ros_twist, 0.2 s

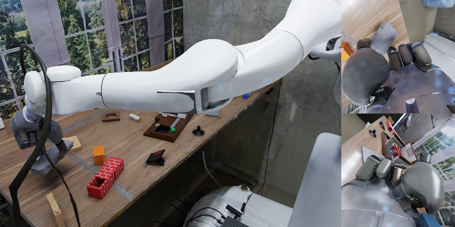R 452 -143 151, 18 95 24, -14 -22 97, 68, tips -78 -121 231, -78 -203 231, -38 -144 129, -10 -143 128, 2 -156 117. L 562 574 95, -16 10 -98, 96 26 -13, 53, tips -70 133 224, -70 198 225, -30 148 125, -9 148 127, 6 160 114. Camera -58 863 550, 51 -71 -48, -81 -58 0

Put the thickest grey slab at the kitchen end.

right_twist: {linear: {x: 0.033, y: -0.015, z: 0.075}, angular: {x: 0.57, y: 0.05, z: -0.01}}
right_gripper: {position: 0.061}
right_thumb: {thumb_x: 0.004, thumb_y: -0.009, thumb_z: 0.001}
right_index: {index_x: 0.000, index_y: 0.000, index_z: 0.000}
right_middle: {middle_x: 0.000, middle_y: 0.000, middle_z: 0.000}
right_ring: {ring_x: 0.000, ring_y: 0.000, ring_z: 0.000}
right_little: {little_x: 0.000, little_y: 0.000, little_z: 0.000}
left_twist: {linear: {x: 0.006, y: -0.145, z: 0.093}, angular: {x: -0.47, y: 0.32, z: 0.18}}
left_gripper: {position: 0.038}
left_thumb: {thumb_x: 0.000, thumb_y: 0.000, thumb_z: 0.000}
left_index: {index_x: 0.000, index_y: 0.000, index_z: 0.000}
left_middle: {middle_x: 0.000, middle_y: 0.000, middle_z: 0.000}
left_ring: {ring_x: 0.000, ring_y: 0.000, ring_z: 0.000}
left_little: {little_x: 0.000, little_y: 0.000, little_z: 0.000}
